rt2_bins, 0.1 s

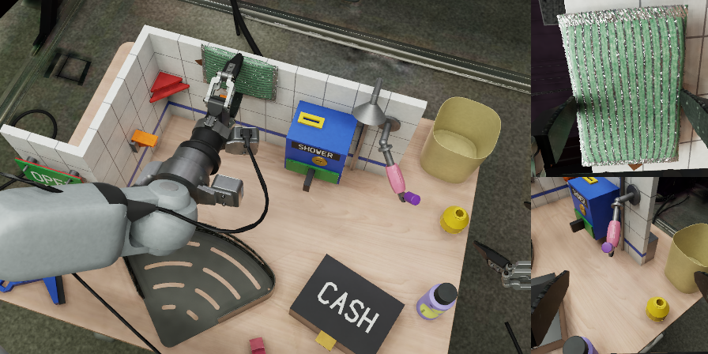R 454 -143 252, 50 71 -50, 82 -57 0, 100. L 597 300 218, 99 1 -15, -15 0 -99, 80. Camera 83 78 994, 41 14 -90, 32 -95 0

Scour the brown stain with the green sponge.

0 128 128 128 128 128 128 0 128 125 128 128 128 128 102
